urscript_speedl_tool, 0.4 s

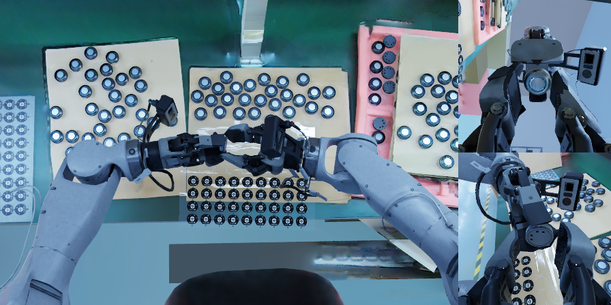R -4 1121 241, -98 8 16, 18 17 97, 40. L -18 1124 245, 98 -2 18, -6 -98 19, 27. Camera 1292, 0 98 20, 100 0 0

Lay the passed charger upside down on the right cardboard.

speedl(in_tool([0.000, 0.004, 0.000, -0.01, 0.01, 0.00]), a=5) # right
rq_move(226) # right
speedl(in_tool([0.001, 0.000, 0.000, 0.00, 0.00, 0.00]), a=5) # left
rq_move(219) # left
